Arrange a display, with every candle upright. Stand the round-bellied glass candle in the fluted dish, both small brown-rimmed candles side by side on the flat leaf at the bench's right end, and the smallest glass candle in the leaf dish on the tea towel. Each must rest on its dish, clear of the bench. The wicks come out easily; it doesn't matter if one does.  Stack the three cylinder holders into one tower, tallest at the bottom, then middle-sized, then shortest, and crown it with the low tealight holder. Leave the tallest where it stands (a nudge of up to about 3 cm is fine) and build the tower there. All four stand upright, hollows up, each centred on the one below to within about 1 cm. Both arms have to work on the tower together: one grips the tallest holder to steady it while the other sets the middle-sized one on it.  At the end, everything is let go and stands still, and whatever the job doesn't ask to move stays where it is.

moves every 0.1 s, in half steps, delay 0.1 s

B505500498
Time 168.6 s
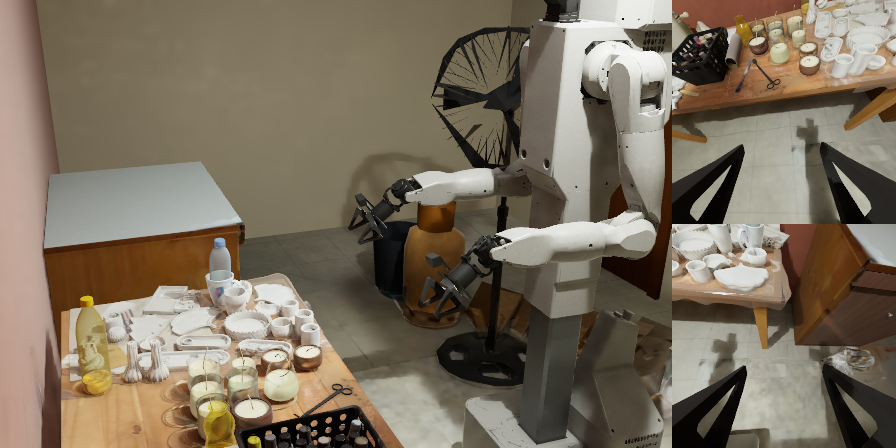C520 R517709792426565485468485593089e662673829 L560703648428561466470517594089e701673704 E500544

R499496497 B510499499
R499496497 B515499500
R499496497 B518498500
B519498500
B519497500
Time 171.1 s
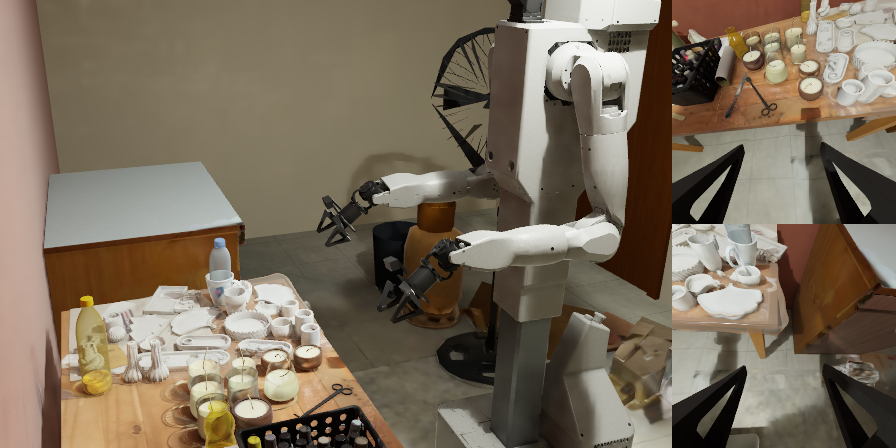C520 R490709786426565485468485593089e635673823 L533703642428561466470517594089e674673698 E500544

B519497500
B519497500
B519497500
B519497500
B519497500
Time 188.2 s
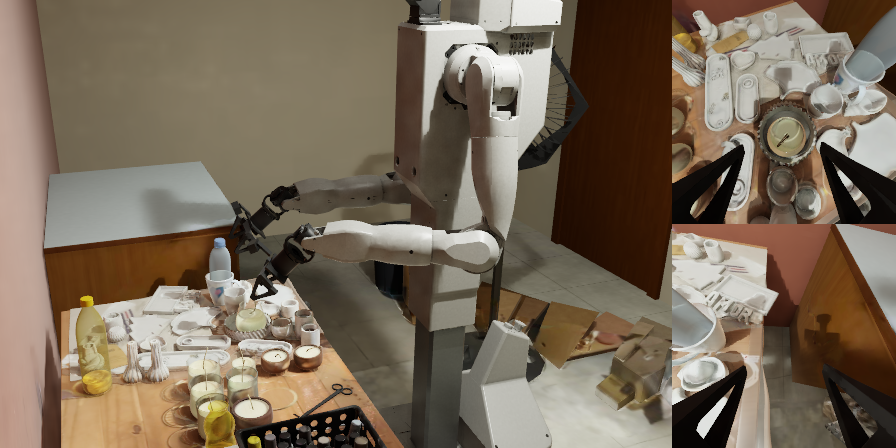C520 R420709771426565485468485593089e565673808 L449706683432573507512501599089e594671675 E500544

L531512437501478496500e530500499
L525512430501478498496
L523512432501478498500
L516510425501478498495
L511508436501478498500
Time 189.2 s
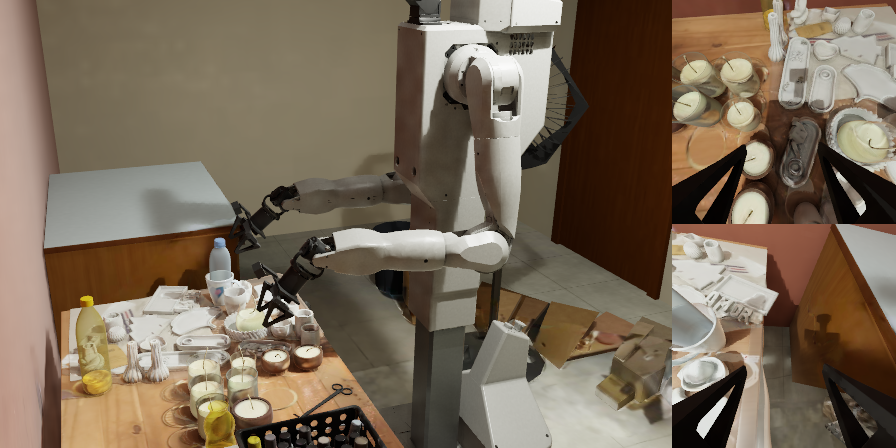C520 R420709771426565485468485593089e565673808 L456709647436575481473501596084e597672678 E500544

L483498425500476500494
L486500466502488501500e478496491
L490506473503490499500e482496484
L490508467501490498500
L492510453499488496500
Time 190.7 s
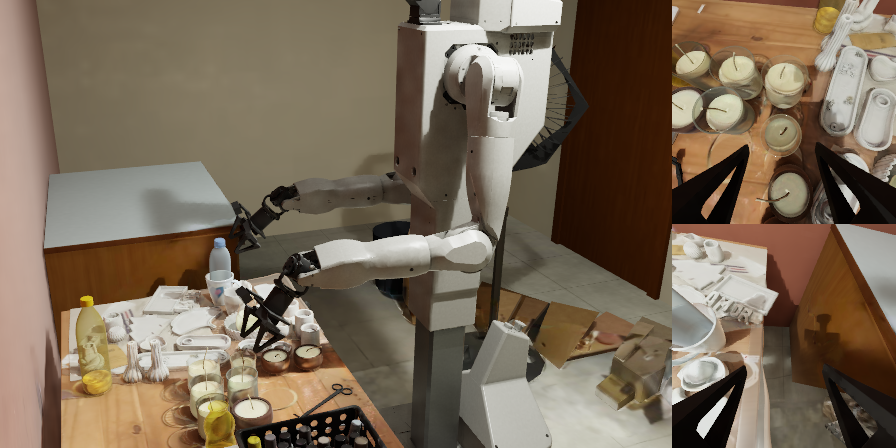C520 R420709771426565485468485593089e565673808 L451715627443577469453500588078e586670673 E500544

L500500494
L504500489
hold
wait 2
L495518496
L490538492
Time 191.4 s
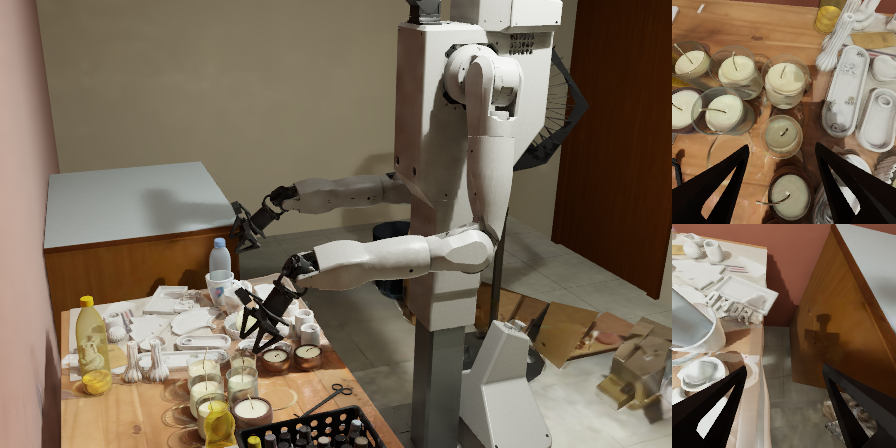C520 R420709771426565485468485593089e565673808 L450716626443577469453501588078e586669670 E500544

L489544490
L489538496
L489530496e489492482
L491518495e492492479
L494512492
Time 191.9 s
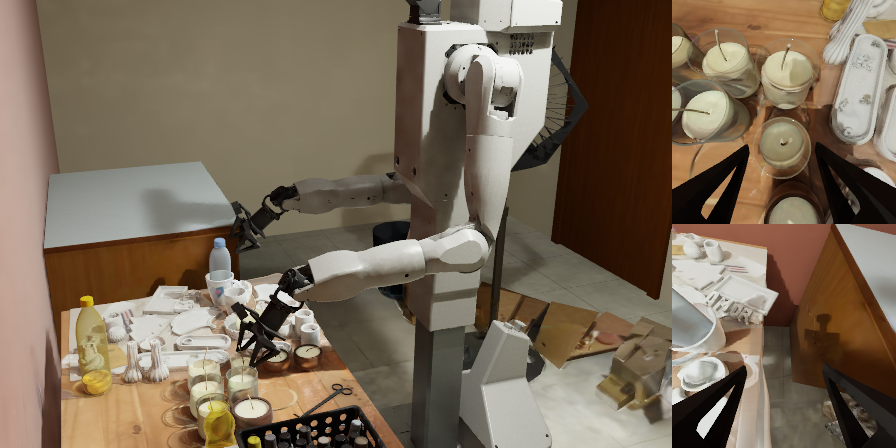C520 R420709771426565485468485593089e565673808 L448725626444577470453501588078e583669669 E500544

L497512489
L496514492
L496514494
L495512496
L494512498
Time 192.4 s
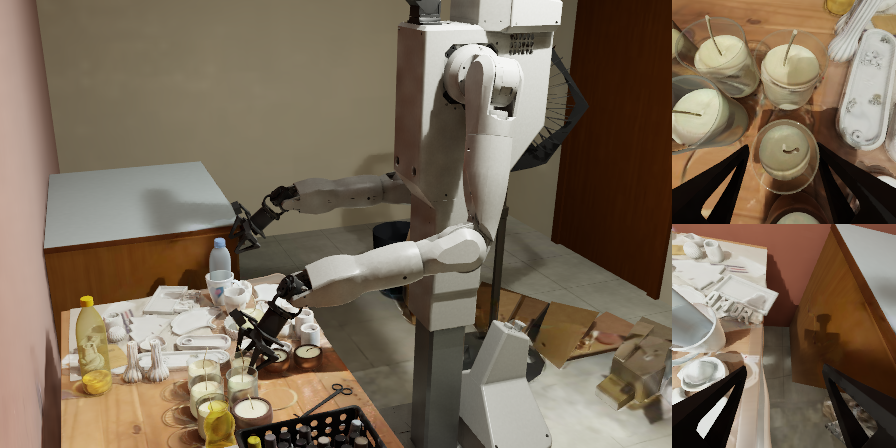C520 R420709771426565485468485593089e565673808 L447729623444577469452501588078e581668667 E500544

L496508501502502501460
L497502501502502501460e499496489
L498498499500500500460
L499498497500500500460
L501498498500500500460
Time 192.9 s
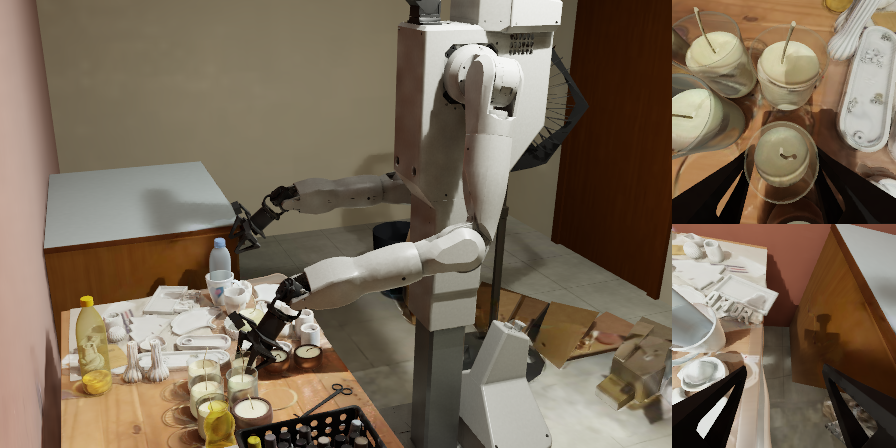C520 R420709771426565485468485593089e565673808 L446730623443577470453500589062e581667665 E500544

L501498498500500500460
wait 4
L497474501
L496448505
L475446525499506502490
L454456544499510504490
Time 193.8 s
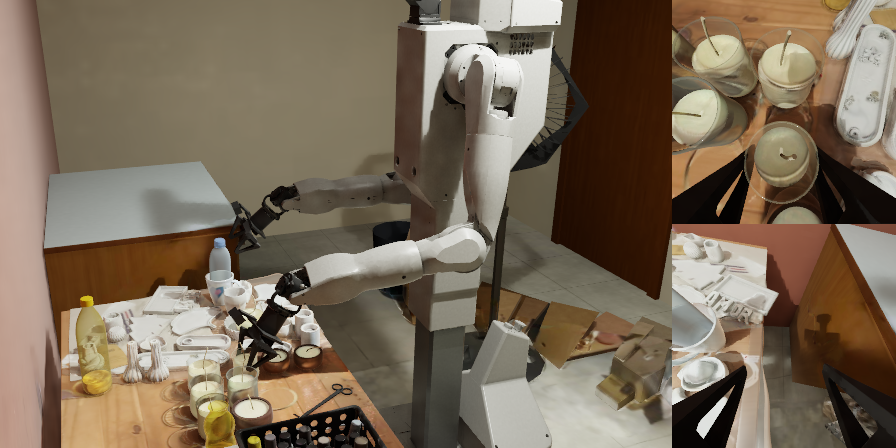C520 R420709771426565485468485593089e565673808 L447726625445578470454501589062e580667665 E500544

L445476553499512502490
L440484560501514503490
L439488564501514504490e459488497
L441488558501514504490e460486495
L442484555501512504490
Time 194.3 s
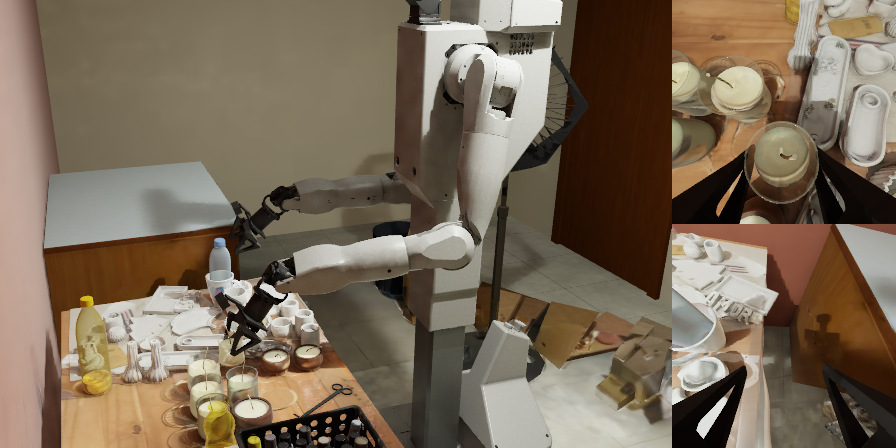C520 R420709771426565485468485593089e565673808 L436724638442578476464502593062e574666666 E500544

L445484551501512503490
L445482553499512504490
L445484560499514504490
L444484568501514504490
L447486573501514503490
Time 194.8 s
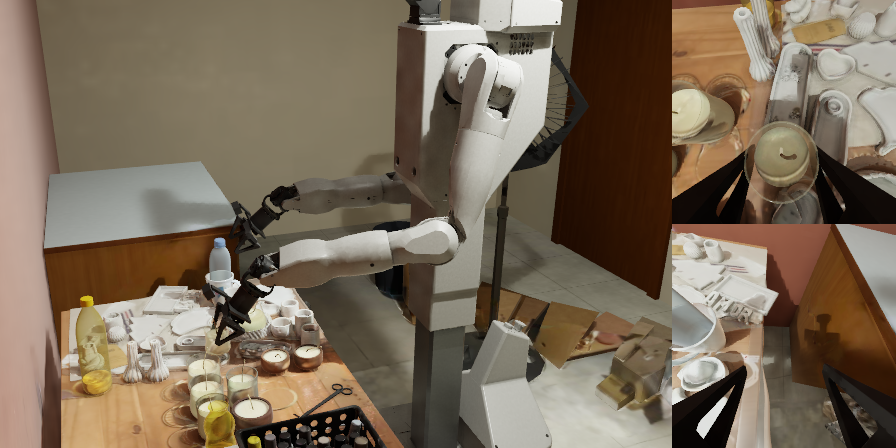C520 R420709771426565485468485593089e565673808 L425723650440578483474502597062e565663667 E500544

L448484569501512504490
L448482567501514504490e457482509
L450484570501514504490e458482507
L449482565501514504490
L452484564501512503490
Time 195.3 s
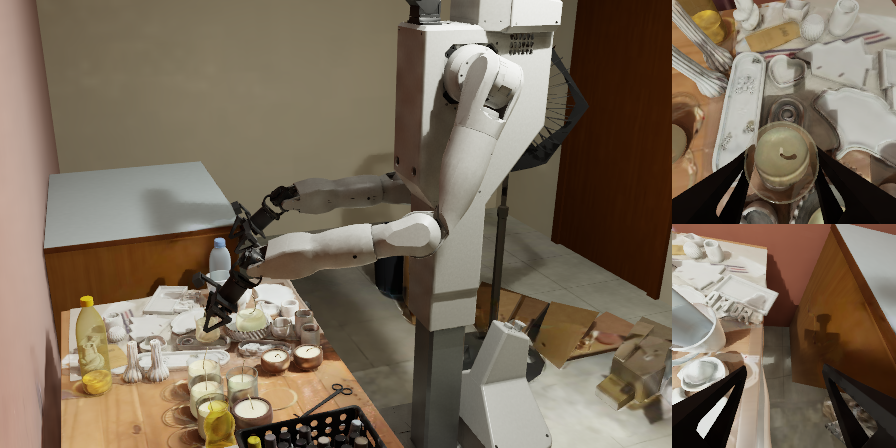C520 R420709771426565485468485593089e565673808 L416724667438578490486502599062e556660671 E500544

L453482571501512503490
L454480575501514504490
L455482580503516505490
L457484579501514504490
L462484572501512504490
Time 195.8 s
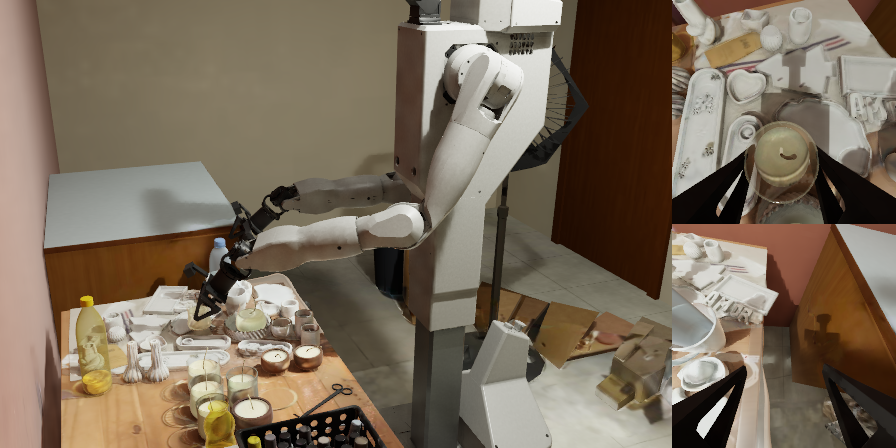C520 R420709771426565485468485593089e565673808 L407723683438578497497501600062e547656676 E500544

L471482549501508504490
L474486546501508503490
L476490542501508503490
L474492542501508503490
L481492534501506503490
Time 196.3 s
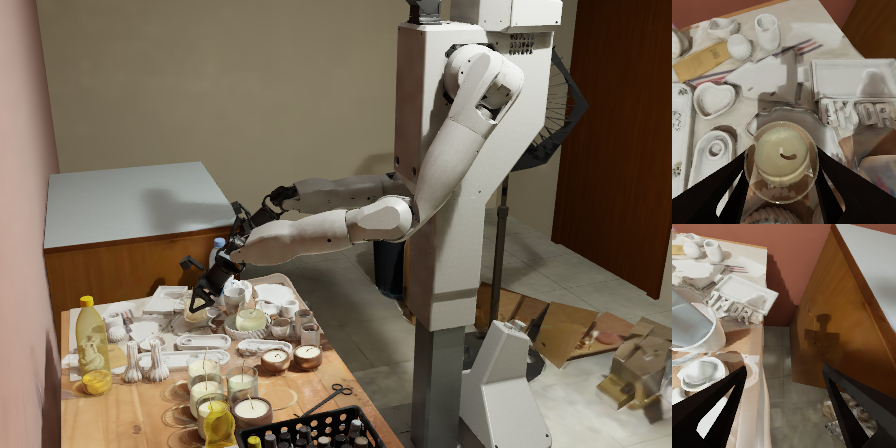C520 R420709771426565485468485593089e565673808 L403724694438578502504501600062e541653680 E500544

L482494523
L486502517
L491508510
L492508510
L490504511e488490498
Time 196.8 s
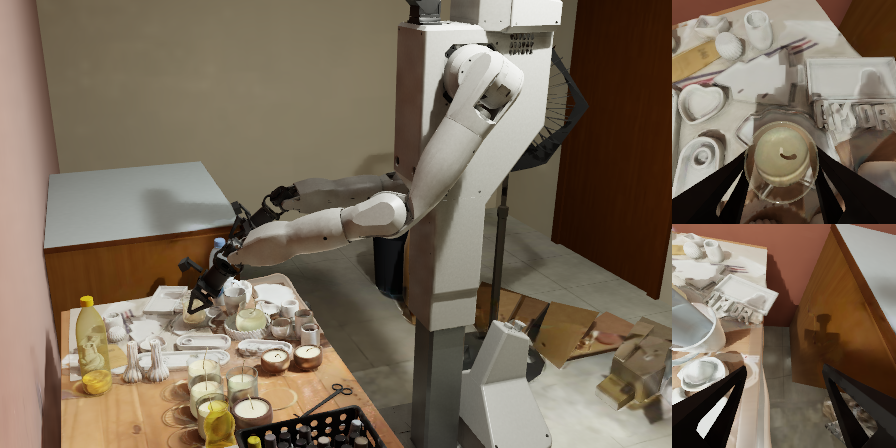C520 R420709771426565485468485593089e565673808 L401727697438578503505501600062e538652683 E500544

L487500515e488490498
L486498510
L492500504
L494498504501502503527
L498498508499502502527
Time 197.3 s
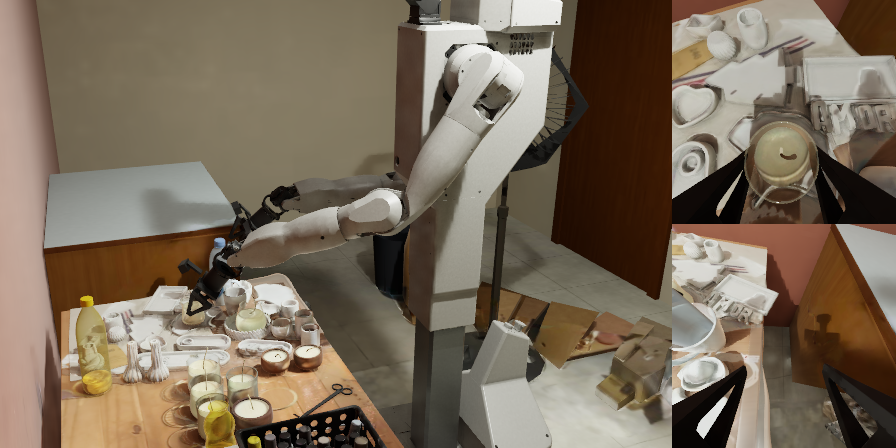C520 R420709771426565485468485593089e565673808 L400728699437578504507501600063e536650683 E500544

L496496505499502502525
L499498504500500500506
L499498504
L498498506
L498498506
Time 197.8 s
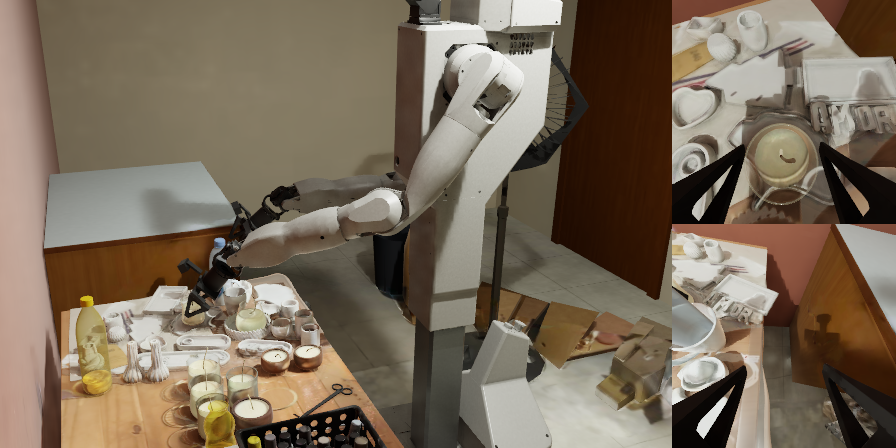C520 R420709771426565485468485593089e565673808 L400728699437577504507501600087e536650683 E500544

hold
hold
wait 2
L510476495
L516452490
L521432486
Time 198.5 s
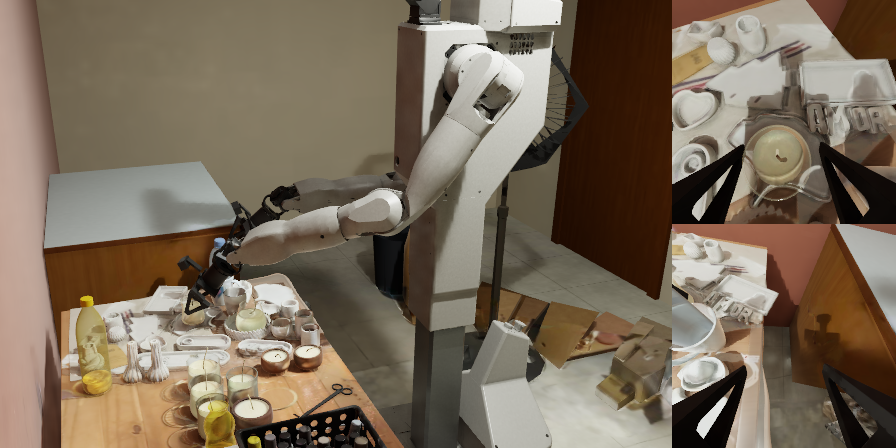C520 R420709771426565485468485593089e565673808 L400724700436577504508501600087e537651682 E500544

L530440472
L542456463501500498500
L547464461
L552474452500502500500
L552484443
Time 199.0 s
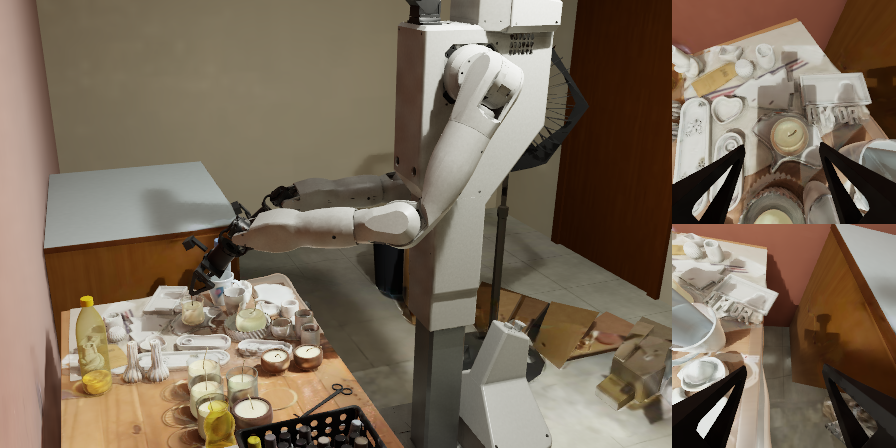C520 R420709771426565485468485593089e565673808 L406708694435576505509501600087e547655672 E500544

L554500438
L557510437501502496500e548502430
L556516438e550498426
L556512432499502497500
L555510436498502499500
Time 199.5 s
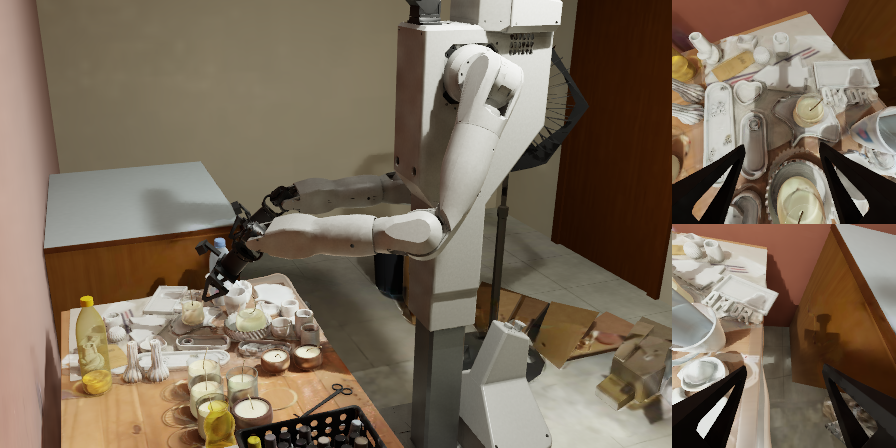C520 R420709771426565485468485593089e565673808 L418708681436577506510501600087e559657657 E500544

L557512441
L560514446500504500500
L562514447e557488437
L564512445e557484435
L564510439499502497500
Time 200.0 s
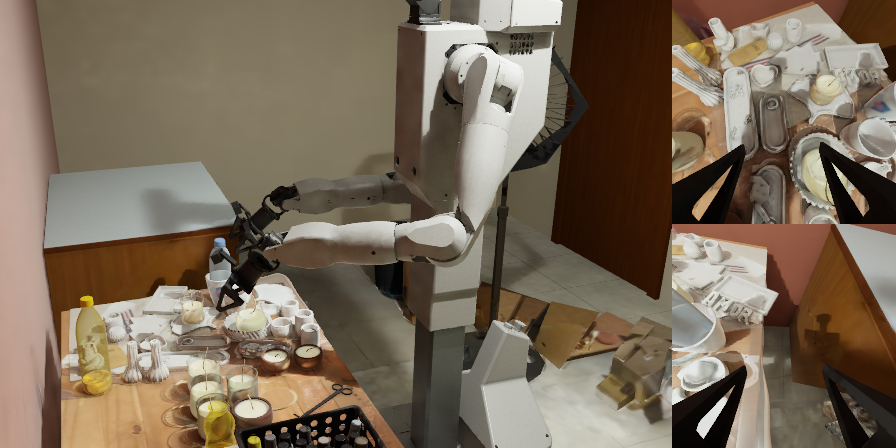C520 R420709771426565485468485593089e565673808 L430709668436576508513500599087e571656645 E500544

L567510450
L569512455
L570512460500502500500
L571514462
L574512461501504498500
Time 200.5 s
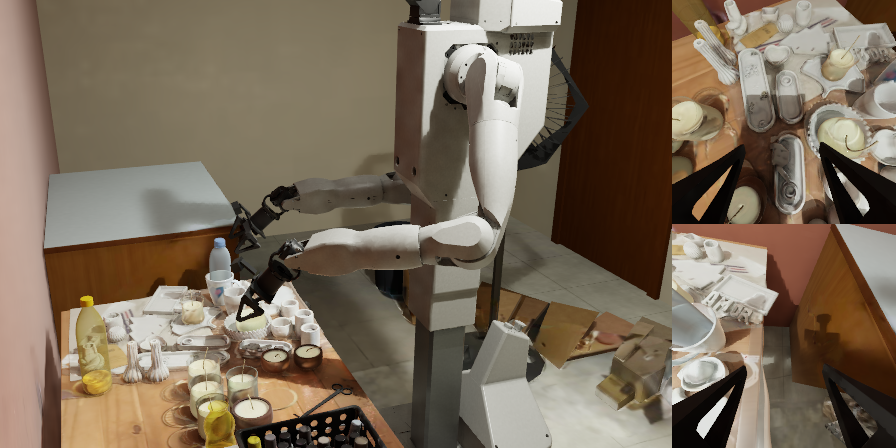C520 R420709771426565485468485593089e565673808 L444710658436576508515501599087e585652633 E500544

L576512462e563470449
L574510466e562466451
L574506461498502499500
L578510469
L582514474501504498500
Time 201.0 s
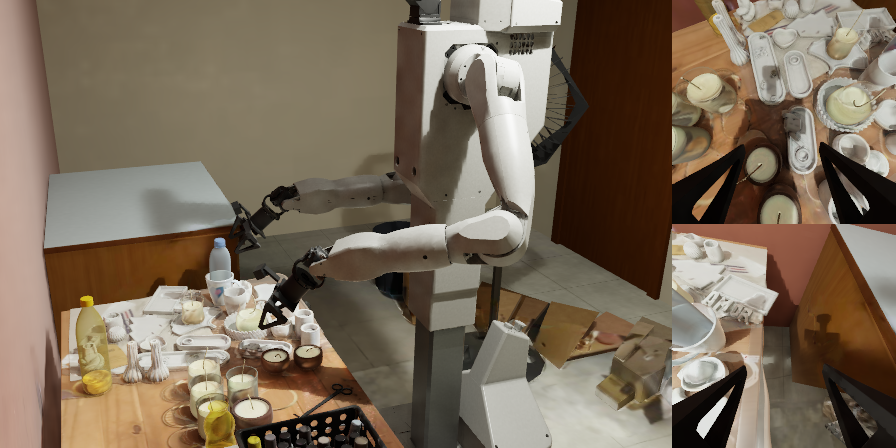C520 R420709771426565485468485593089e565673808 L460711649436576510517502599087e599646623 E500544

L582516481
L579510478
L578508479500502500500
L580508482
L557510487
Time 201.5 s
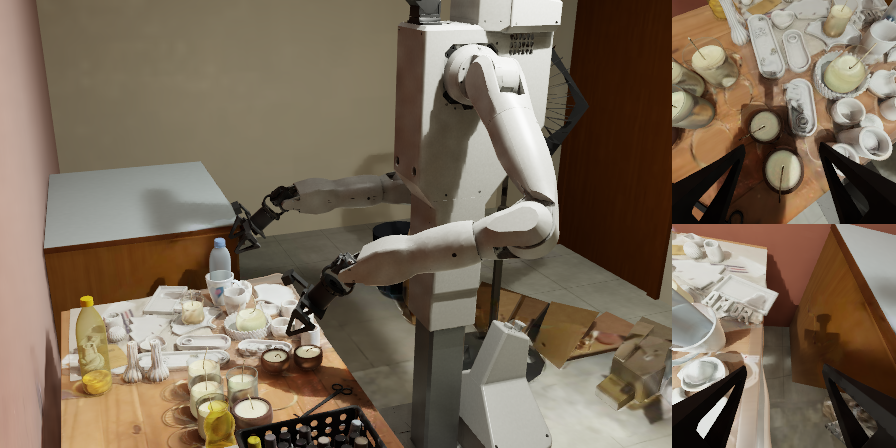C520 R420709771426565485468485593089e565673808 L477712645436576512519501598087e613639616 E500544

L548510488
L542506493501502498500
L540502494
L537506491e527486494
L520516496e515500505
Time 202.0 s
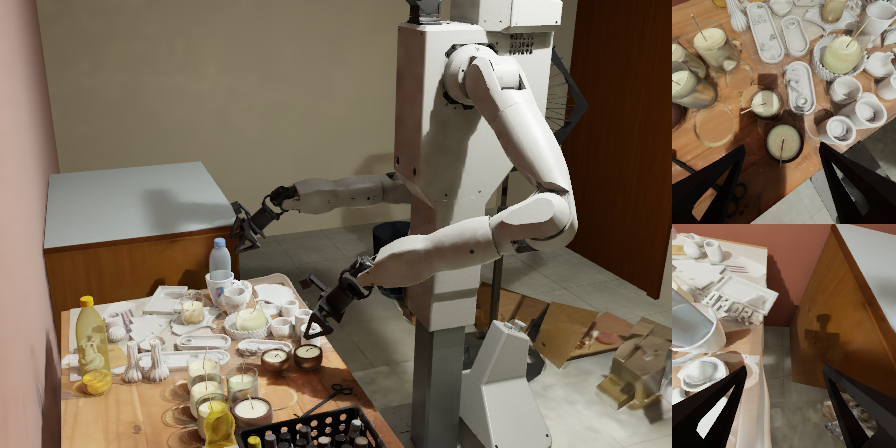C520 R420709771426565485468485593089e565673808 L488714642437577512520501598087e620633613 E500544

L510522501
L504522508
L503520505
L501516503
L499516504
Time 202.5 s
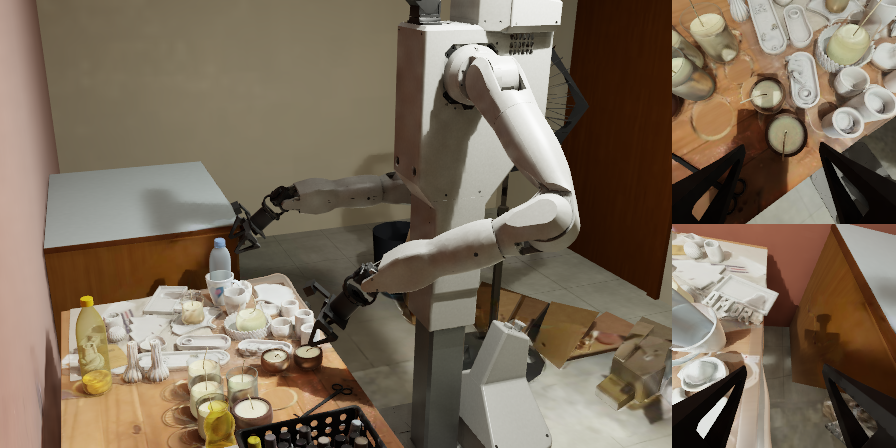C520 R420709771426565485468485593089e565673808 L490718641437577512520501598087e622634614 E500544

L499516504
L499510504
hold
hold
hold
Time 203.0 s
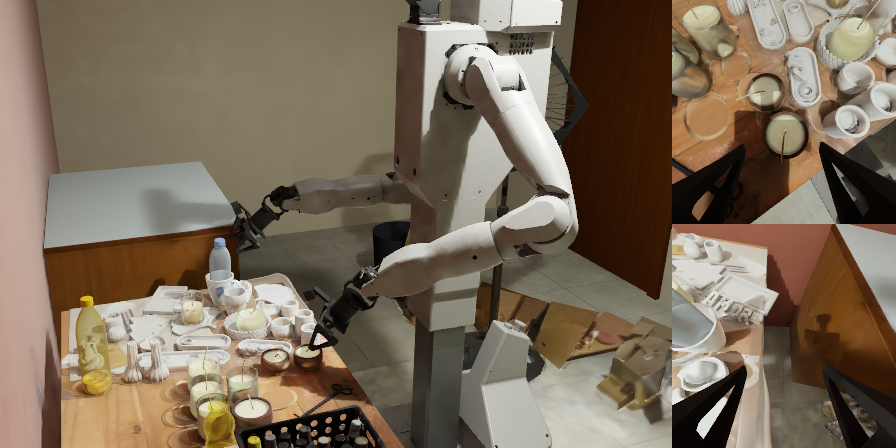C520 R420709771426565485468485593089e565673808 L490720641437577512520500598087e621636615 E500544

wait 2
L495518503
L488538504
L485546508
L484540510
L485528508
L487516502
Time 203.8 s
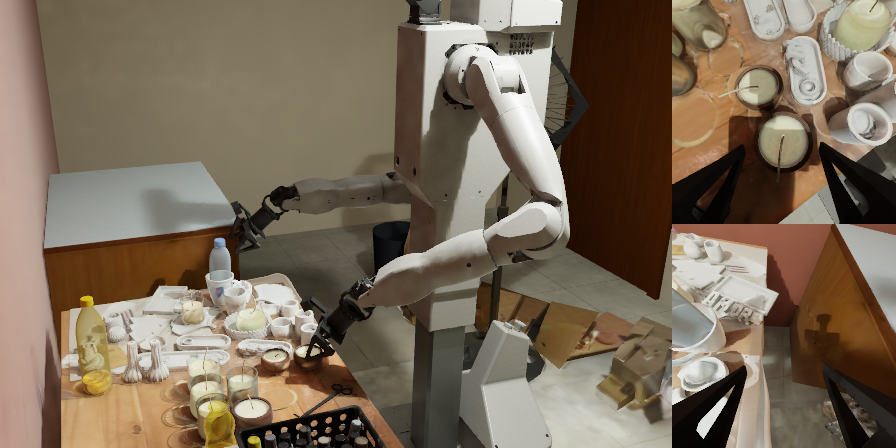C520 R420709771426565485468485593089e565673808 L487729642438577513520500598087e618640619 E500544

L491514501
L495514503
L495516503
L494516504
L492514504
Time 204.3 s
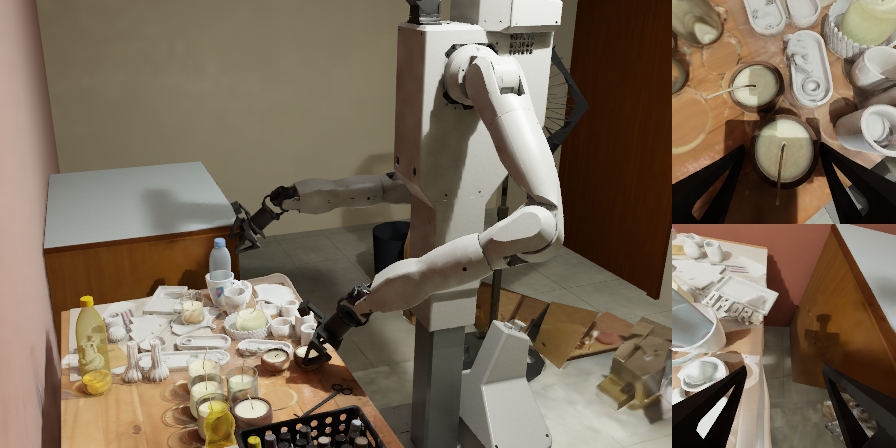C520 R420709771426565485468485593089e565673808 L486732643437577512520500598087e616642621 E500544

L494514504
L495508503
L497504501500502500460
L500500500500502500460
L499498497500500500460
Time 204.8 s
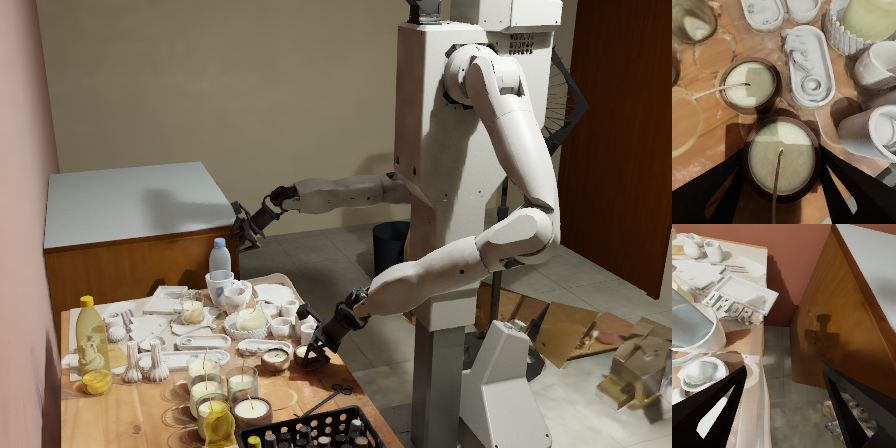C520 R420709771426565485468485593089e565673808 L485735643438577513521500598074e615644622 E500544

L501500498500498500460
L500500500500500500460
L500500500500500500460
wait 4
L504474499
L508446501
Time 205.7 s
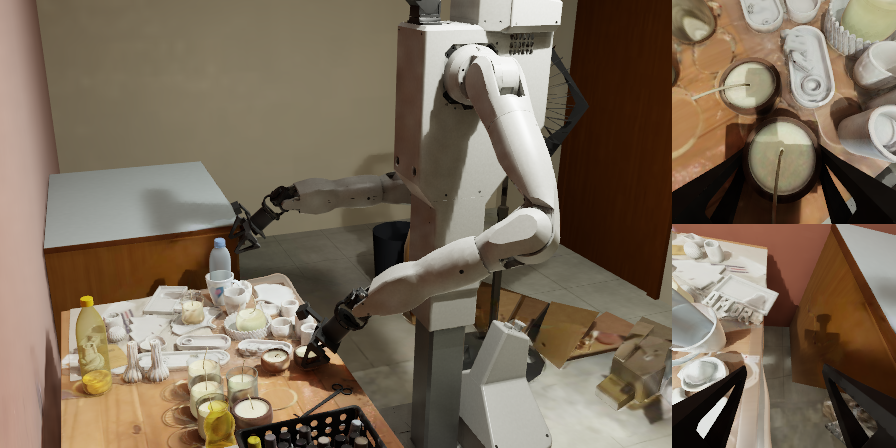C520 R420709771426565485468485593089e565673808 L485735644438577513521500598074e615643621 E500544

L508426507
L505420497
L504428512
L499430527499502502490
L491444547499504502490
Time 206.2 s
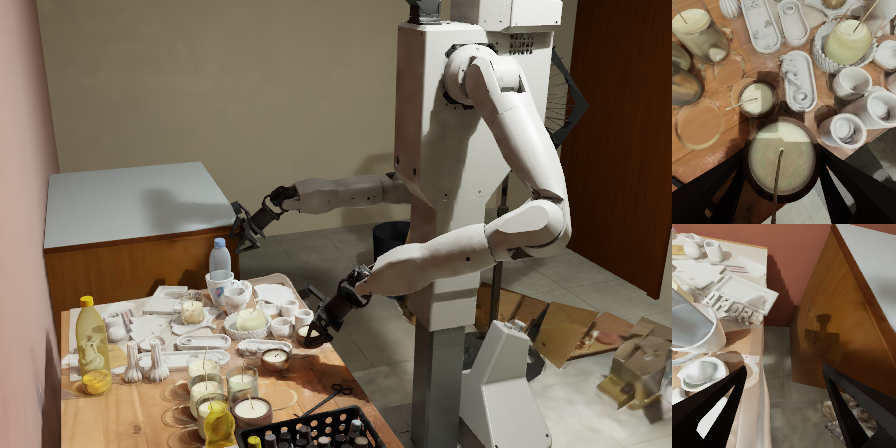C520 R420709771426565485468485593089e565673808 L486719645438577512521501598074e618638617 E500544

L484458562502506501490
L477476570
L469484574501504503490e476540534
L464486577
L467490582501506503490
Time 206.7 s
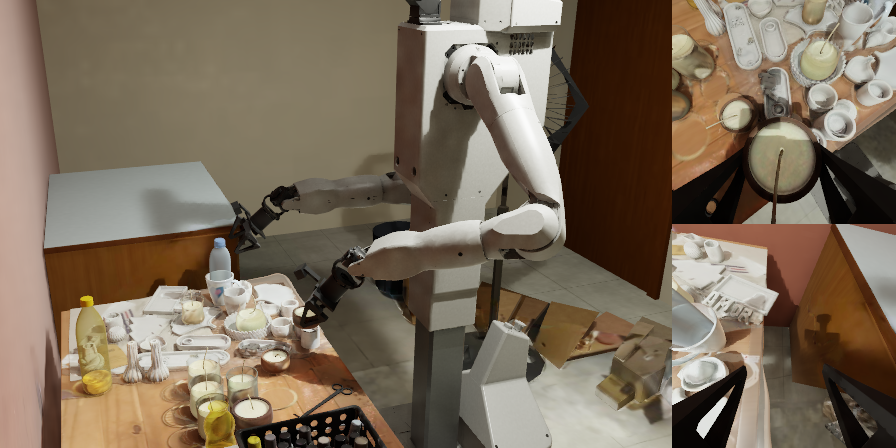C520 R420709771426565485468485593089e565673808 L483714659439578514523501597074e616642620 E500544

L464488577501506503490
L462486572
L461486567501504503490
L464490572
L464490570499504502490
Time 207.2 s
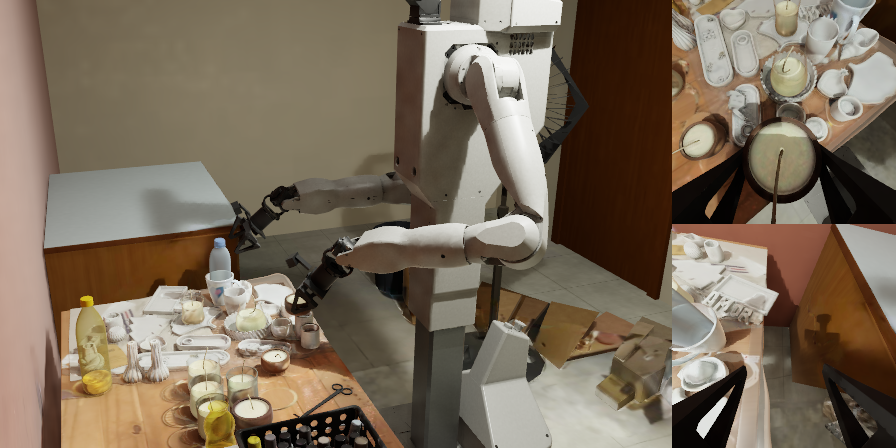C520 R420709771426565485468485593089e565673808 L477713677440578517527500596074e609650628 E500544

L465490573e454520525
L464488572501504503490e451516522
L462486570501506503490
L461486567
L462486570501504504490
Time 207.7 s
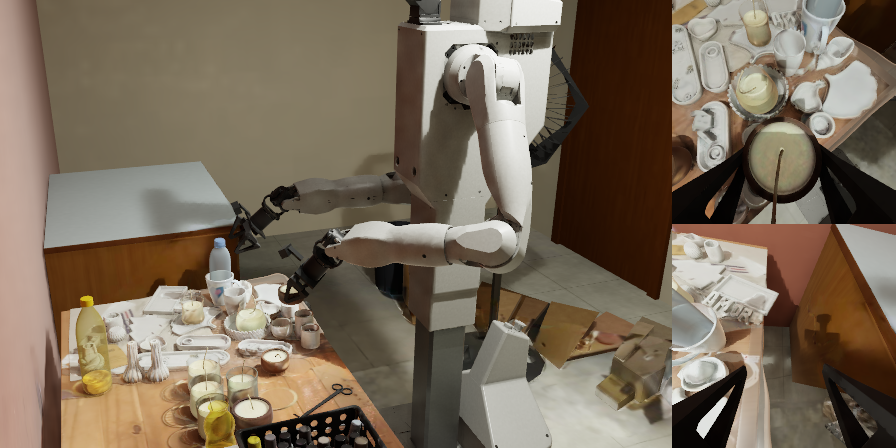C520 R420709771426565485468485593089e565673808 L471714694441578519531500595074e599656635 E500544

L465490575
L465490573501504503490e448512529
L465490573500504500490e445508526
L464486572501506503490
L458482568
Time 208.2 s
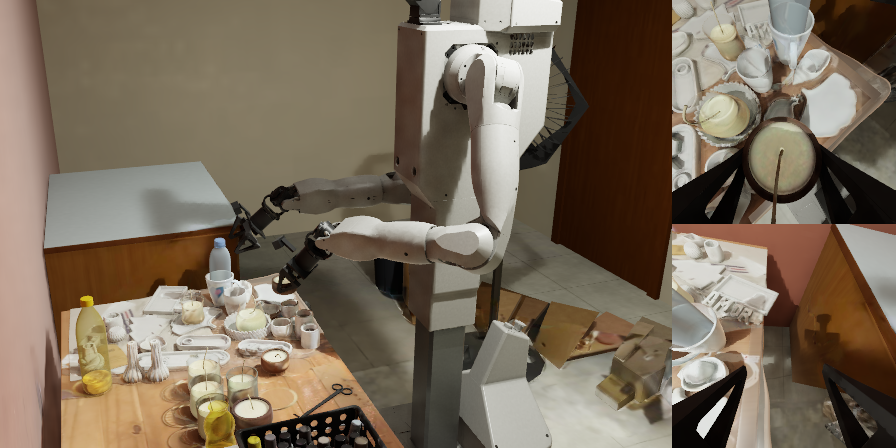C520 R420709771426565485468485593089e565673808 L465715711442578522534500594074e589660644 E500544

L460484569499504504490
L467490575e444504534
L467488575501506503490e441500531
L464486572
L460484569501504503490
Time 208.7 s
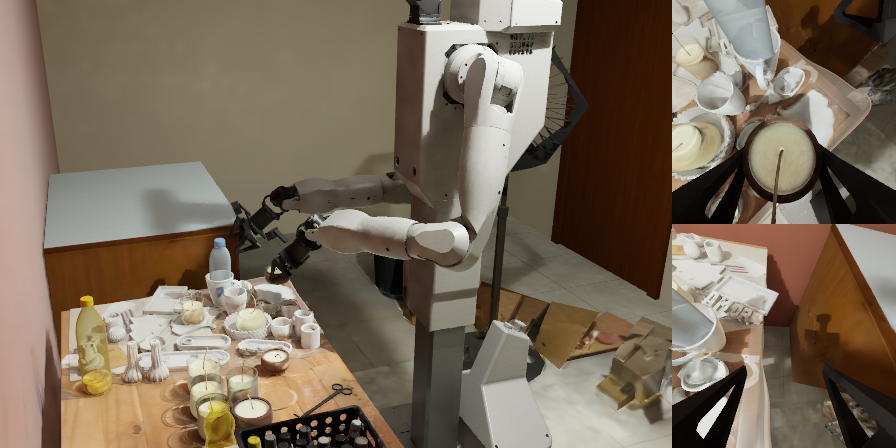C520 R420709771426565485468485593089e565673808 L458714728442578524538500593074e578662652 E500544

L460490569
L465496575501504503490e443496538
L471514570e447494533
L472526560501504503490
L477514532
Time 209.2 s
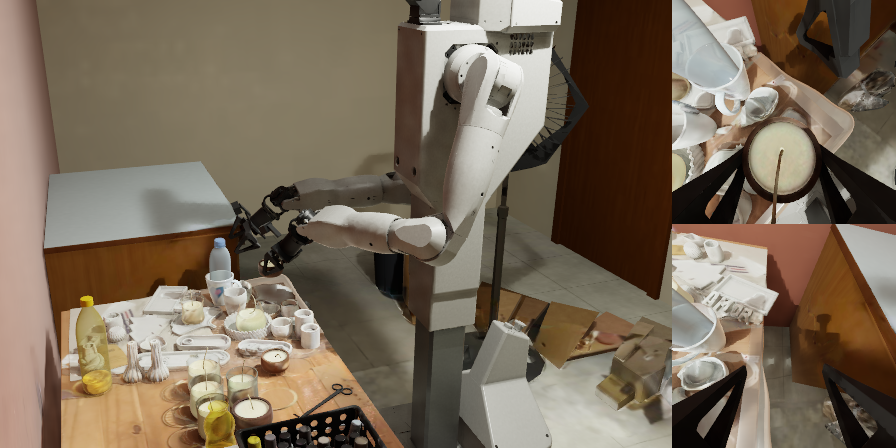C520 R420709771426565485468485593089e565673808 L452717744443578526540500591074e567662662 E500544

L480518515
L487524515
L489534509
L492522510e484494503
L496512513e485494499
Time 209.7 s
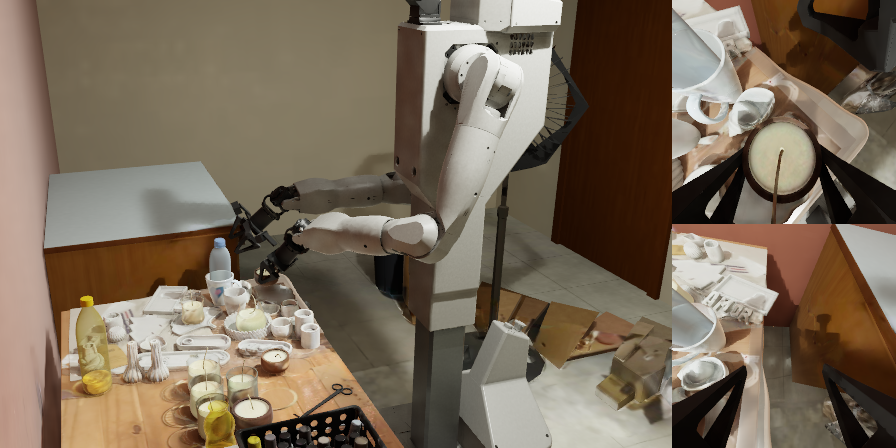C520 R420709771426565485468485593089e565673808 L449726746442578524540501592074e564663666 E500544

L489506507
L487506500
L490506499
L494506504499502502490
L494506506
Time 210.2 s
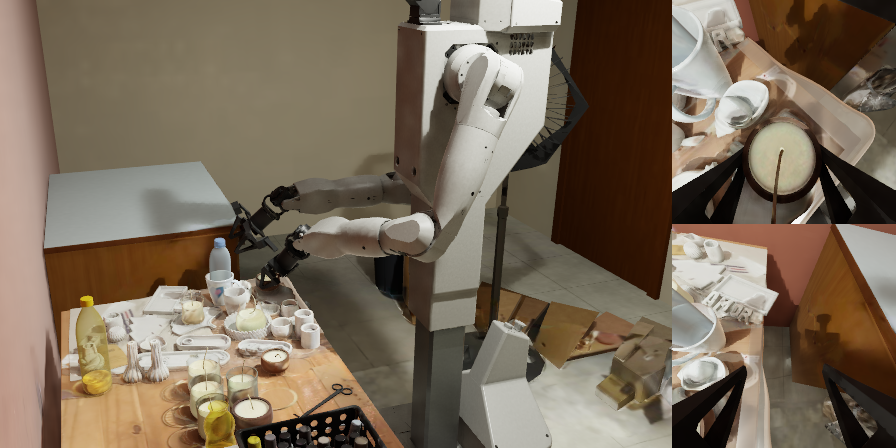C520 R420709771426565485468485593089e565673808 L449730747442578525540501592074e562662667 E500544

L492504506
L494502504
L494498504502500501518
L497498503502500501518
L499498504502500501516
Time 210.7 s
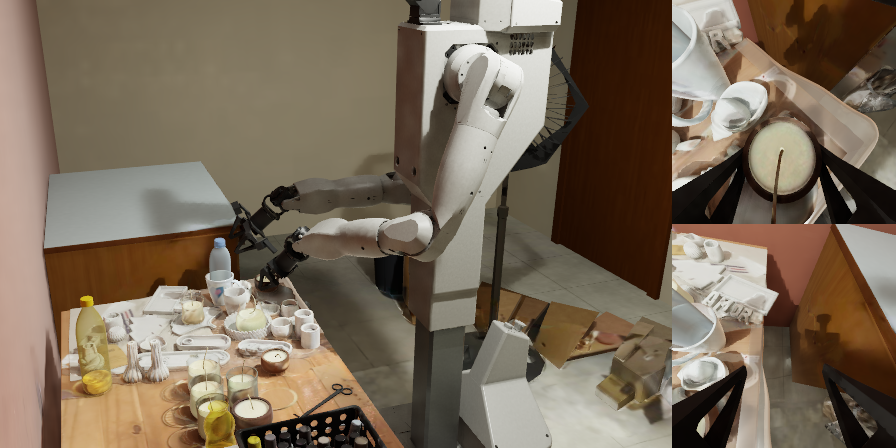C520 R420709771426565485468485593089e565673808 L448731748442577525541501591080e562662668 E500544

hold
hold
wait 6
L506474496
L513450492
L520434485500502500500
